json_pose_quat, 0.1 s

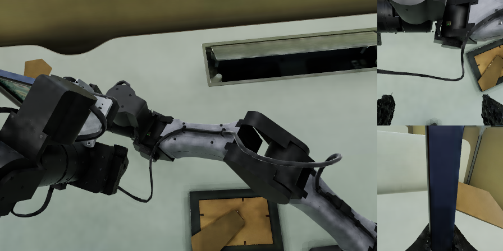R 372 284 159, 40 91 -3, 91 -40 12, 13. L 181 160 294, 34 -27 -90, -45 -89 10, 77. Camera -44 51 855, 43 -5 -90, -12 -99 0
{"right": {"position": [0.372, 0.284, 0.159], "rotation": [0.346, -0.578, -0.425, -0.605], "gripper": 0.013}, "left": {"position": [0.181, 0.160, 0.294], "rotation": [0.099, 0.951, -0.213, 0.200], "gripper": 0.077}}

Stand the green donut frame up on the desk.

{"right": {"position": [0.393, 0.306, 0.127], "rotation": [0.441, -0.626, -0.374, -0.524], "gripper": 0.000}, "left": {"position": [0.181, 0.160, 0.291], "rotation": [0.096, 0.952, -0.214, 0.195], "gripper": 0.076}}
